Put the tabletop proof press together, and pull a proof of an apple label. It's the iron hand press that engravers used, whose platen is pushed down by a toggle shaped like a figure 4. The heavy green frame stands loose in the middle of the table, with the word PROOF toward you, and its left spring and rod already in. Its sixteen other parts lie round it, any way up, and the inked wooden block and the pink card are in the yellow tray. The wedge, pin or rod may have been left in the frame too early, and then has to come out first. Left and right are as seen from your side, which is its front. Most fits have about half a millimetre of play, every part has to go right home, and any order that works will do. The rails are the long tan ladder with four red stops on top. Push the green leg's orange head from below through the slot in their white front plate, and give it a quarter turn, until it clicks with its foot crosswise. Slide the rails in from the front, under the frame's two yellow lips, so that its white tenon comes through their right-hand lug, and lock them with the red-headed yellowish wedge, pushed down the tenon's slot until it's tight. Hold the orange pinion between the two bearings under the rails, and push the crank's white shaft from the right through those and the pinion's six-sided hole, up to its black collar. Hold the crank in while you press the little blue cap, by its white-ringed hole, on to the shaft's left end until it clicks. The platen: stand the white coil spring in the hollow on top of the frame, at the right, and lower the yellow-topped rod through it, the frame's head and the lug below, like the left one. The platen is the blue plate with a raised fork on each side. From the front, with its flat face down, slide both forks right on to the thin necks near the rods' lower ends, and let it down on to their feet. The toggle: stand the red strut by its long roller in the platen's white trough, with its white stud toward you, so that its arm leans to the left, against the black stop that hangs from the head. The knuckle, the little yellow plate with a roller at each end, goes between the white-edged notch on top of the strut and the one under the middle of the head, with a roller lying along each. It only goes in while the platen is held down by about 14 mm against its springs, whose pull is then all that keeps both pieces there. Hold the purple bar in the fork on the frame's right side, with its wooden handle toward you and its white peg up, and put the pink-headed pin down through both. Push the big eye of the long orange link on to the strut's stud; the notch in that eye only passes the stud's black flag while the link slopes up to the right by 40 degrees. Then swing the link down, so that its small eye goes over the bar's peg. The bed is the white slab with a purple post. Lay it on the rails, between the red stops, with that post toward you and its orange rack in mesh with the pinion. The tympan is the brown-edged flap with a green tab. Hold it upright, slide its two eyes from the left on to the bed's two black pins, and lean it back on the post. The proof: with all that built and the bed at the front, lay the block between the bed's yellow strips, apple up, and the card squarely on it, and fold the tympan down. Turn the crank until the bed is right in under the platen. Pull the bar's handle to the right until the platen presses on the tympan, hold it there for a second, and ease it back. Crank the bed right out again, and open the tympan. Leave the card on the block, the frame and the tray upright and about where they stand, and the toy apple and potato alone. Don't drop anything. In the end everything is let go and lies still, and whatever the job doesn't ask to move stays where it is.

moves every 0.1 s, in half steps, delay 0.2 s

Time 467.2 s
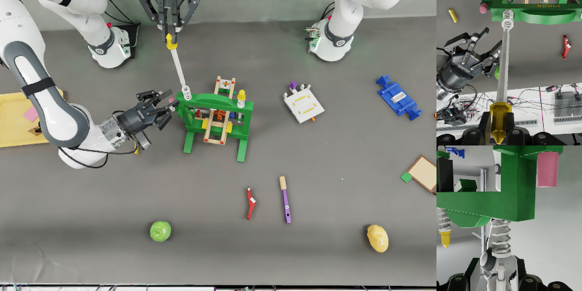C572 R458675355582502558442500582037e357613407 L466622359489583446599502485016e579611428

L502506498
L500504500
hold
L498502504
L498500504
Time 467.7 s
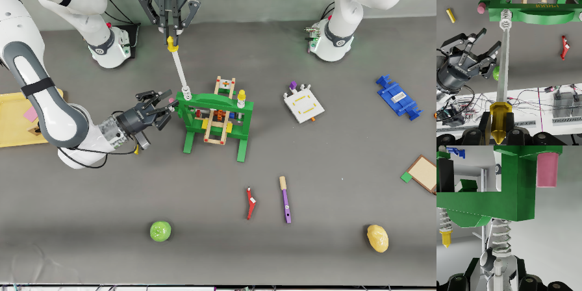C572 R458675355582502557443500582037e357613407 L466623358490584446599502485016e579611428

L498500504
R502502504
R502504504
R502504504
R502504502
hold
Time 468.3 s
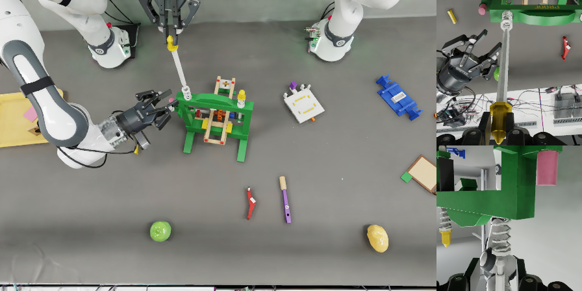C572 R458674355582502557443500582037e357613407 L466623359490584446599502485016e579611428

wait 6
L500500500
L500502500
L500504500
L502506500
L502510500
L502514500
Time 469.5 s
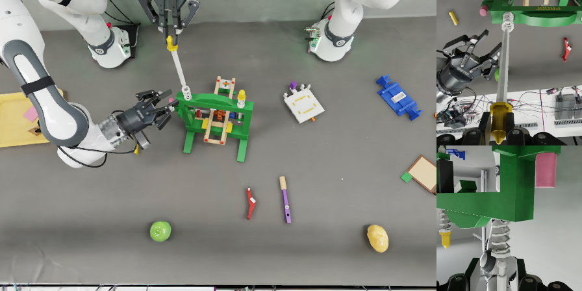C572 R458675355582503557443500582037e357613407 L466623359489584447599503484016e579611428

L504514502
L506514502
L508514504
L510516505
L514522505496498496490
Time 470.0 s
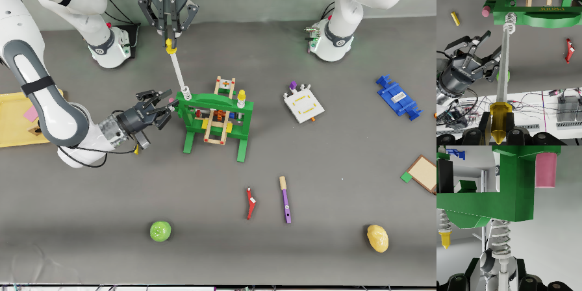C572 R458675355582503557443500582037e357613407 L465625358488584448599504484016e580611427

L514528505496498494490
L516532503496498494490
L518534503496498494490
L520532501499498492490
L522534501499498492490
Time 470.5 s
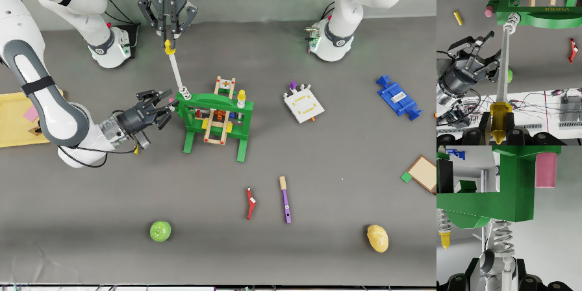C572 R458675355582503557443500582037e357613407 L464626359486584447598506483016e582610427

L520532501499498492490
L516522501496498496490
L516520505
L512526507
L510522507
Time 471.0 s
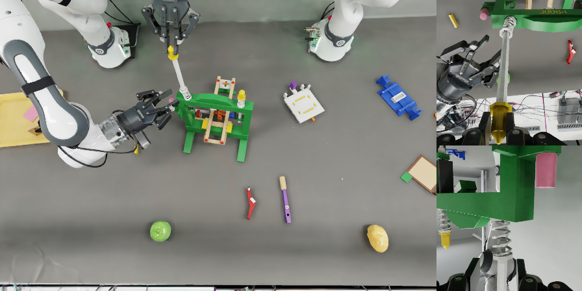C572 R458675355582503557443500582037e357613407 L465631358488584447599504484016e583609426

L512518505
L510516507
L510512507
L510512507
L510512507
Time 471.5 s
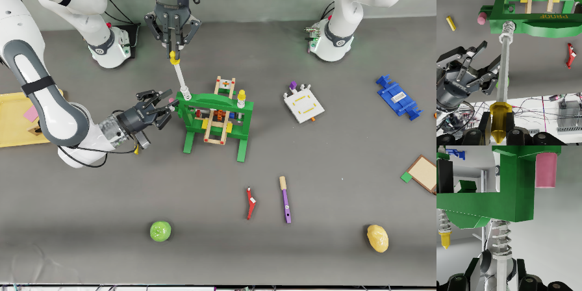C572 R458675355582503557443500582037e357613407 L465636358489584447599503484016e585608426

L508512506
L508512506
L508512506
L506512506
L506514506
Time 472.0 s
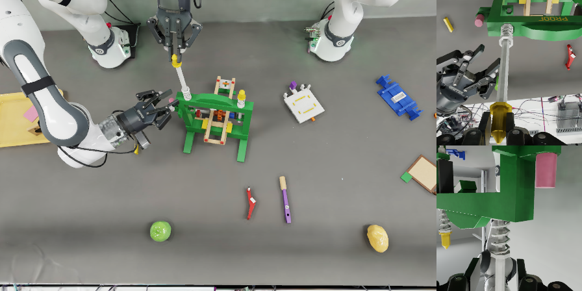C572 R458675355582503557443500582037e357613407 L466639358490584447599502484016e586608426

L506514506
L506510506
L506510506
L506508506
L506508506
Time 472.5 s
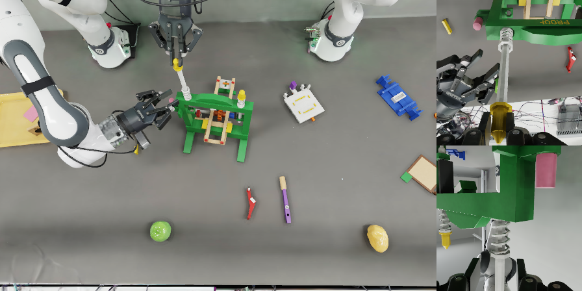C572 R458675355582503557443500582037e357613407 L466643358490584447599502484016e587607426

L506508506
L506510506
L506508506
L506508506
L506508506
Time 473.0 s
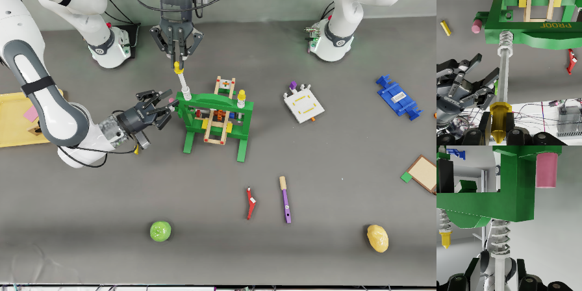C572 R458675355582503557443500582037e357613407 L466646358490584447599502484016e588607426

L506508506
L506508506
L506510506
L506508506
L506508506
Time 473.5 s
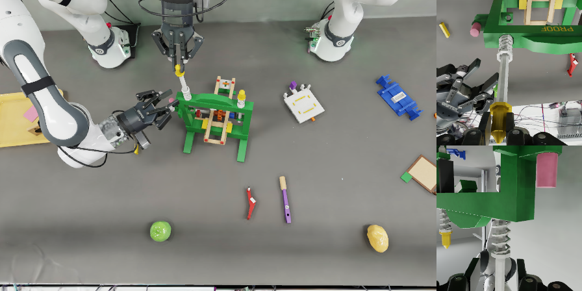C572 R458675355582503557443500582037e357613407 L466649358490585448599502484016e588607425

L504508506
L504506506
L504508506
L504508506
L504508506
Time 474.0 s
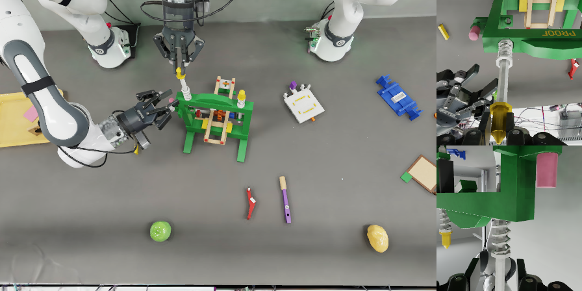C572 R458675355582503557443500582037e357613407 L466652358490585448599502484016e589607425

L504508506
L504508504
L504506504
L504506504
L504508504494500500490
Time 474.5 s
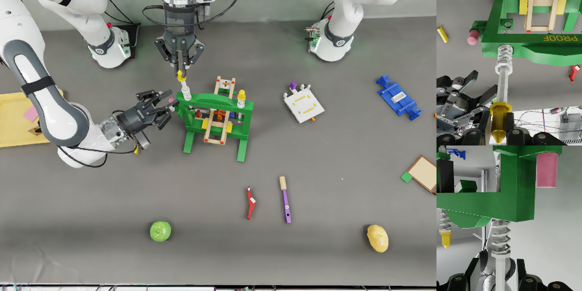C572 R458675355582503557443500582037e357613407 L466656359490585448599503484016e589607425

L504506504494500500490
L504506502494500500490
L504508502494500500490
L502506500492500499490
L502508500492500499490
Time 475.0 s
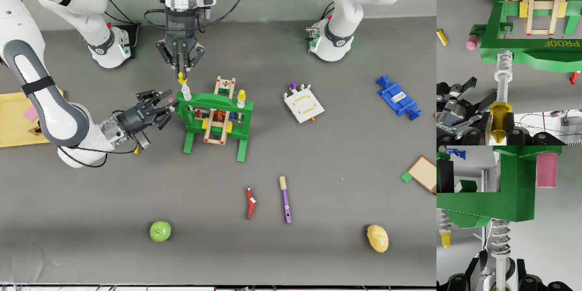C572 R458675355582503557443500582037e357613407 L466659359490585449599503484016e590607425

L502510500492500499490
L502508500492500499490
L502510500492500499490
L502510498492500499490
L500508498492502499490
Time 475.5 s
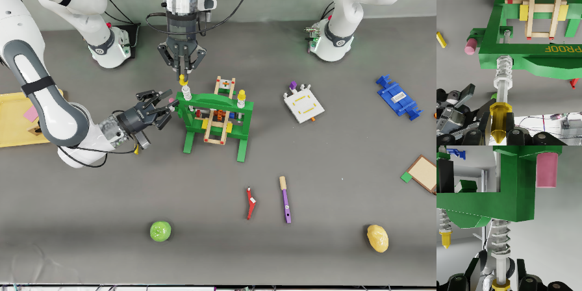C572 R458675355582503557443500582037e357613407 L466662359490586449599503485016e590607424

L500510498492502499490
L500512498490500499490
L500512498490500499490
L500512498490500499490
L500514498490500499490
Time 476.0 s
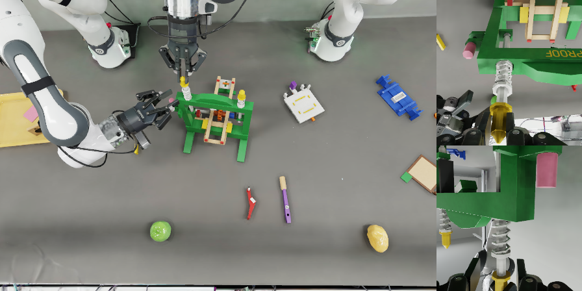C572 R458675355582503557443500582037e357613407 L466665359490586449599503485016e590607424

L500510496492502499490
L500510496492502499490
L500516496492502499490
L500520498492502499490
L500524498492502499490
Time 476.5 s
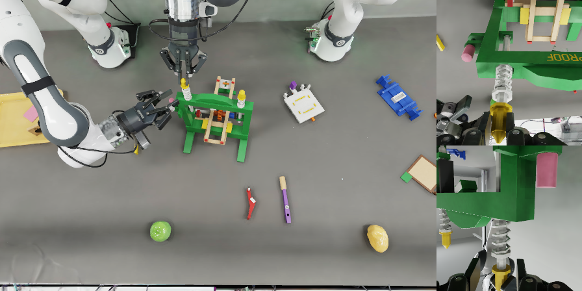C572 R458675355582503557443500582037e357613407 L466667359490586449599503485016e590607424

L500524498492500499490
L500518498492500499490
L500514498492500497490
L500512498492500497490
L500510498492500497490
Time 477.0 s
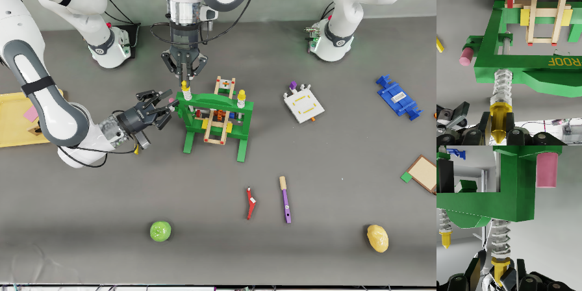C572 R458675355582503557443500582037e357613407 L466670359489585449599503485016e590607424

L500510498492500497490
L500510498492502497490
L500510498492502497490
L500508498492500497490
hold
hold
